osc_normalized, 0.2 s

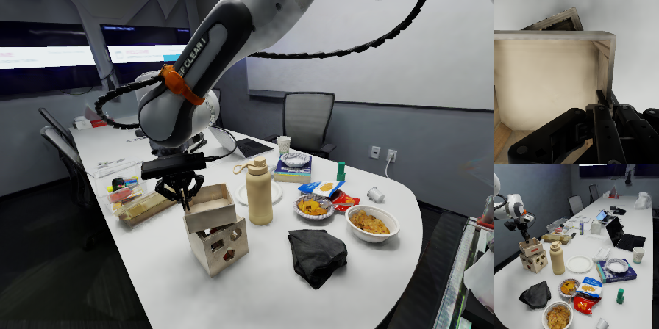R 609 306 202, -1 0 -100, 43 90 0, 6. Camera 108 469 542, 71 -56 -42, -65 -76 -9

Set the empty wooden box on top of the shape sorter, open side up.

[0.003, 0.007, -0.042, 0.000, 0.000, 0.000, 1.00]
